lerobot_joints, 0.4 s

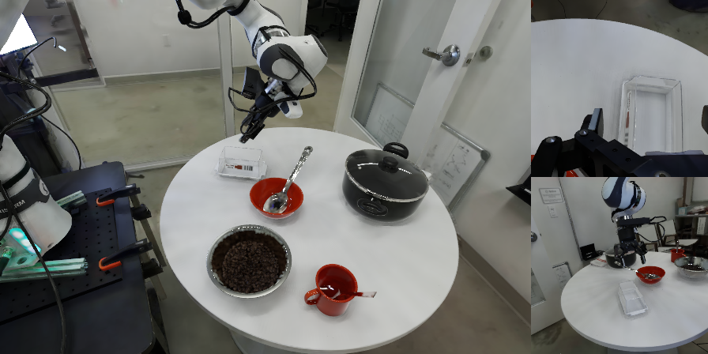R joints 6 44 0 -90 23 104 21, 552 149 181, -50 34 -80, 47 88 8, 89. Camera 260 -578 658, 36 68 -64, 90 -44 3
{"j1.pos": 5.5, "j2.pos": 44.3, "j3.pos": 0.0, "j4.pos": -90.4, "j5.pos": 22.9, "j6.pos": 104.1, "j7.pos": 20.8, "grip.pos": 100}

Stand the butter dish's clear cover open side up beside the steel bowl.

{"j1.pos": 4.3, "j2.pos": 58.4, "j3.pos": 0.1, "j4.pos": -71.8, "j5.pos": 23.9, "j6.pos": 95.9, "j7.pos": 27.3, "grip.pos": 100}
